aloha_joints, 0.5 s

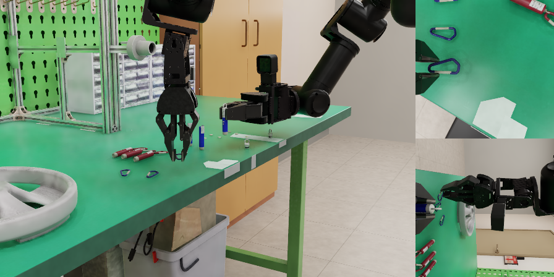R joints -48 -24 116 -58 -69 -53 24, 410 61 98, 19 98 0, 98 -19 0, 13. L joints -83 47 -114 -99 67 63 -12, 400 276 45, 0 0 -100, -88 -47 0, 14. Camera -173 1087 297, 51 -83 -22, -85 -53 0
[-1.442, 0.826, -1.983, -1.726, 1.163, 1.092, -0.215, 0.13, -0.829, -0.413, 2.018, -1.013, -1.199, -0.931, 0.425, 0.12]

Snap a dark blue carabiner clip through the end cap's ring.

[-1.318, 0.633, -1.737, -1.476, 1.631, 1.241, 0.217, 0.00, -0.829, -0.413, 2.018, -1.013, -1.199, -0.931, 0.425, 0.00]
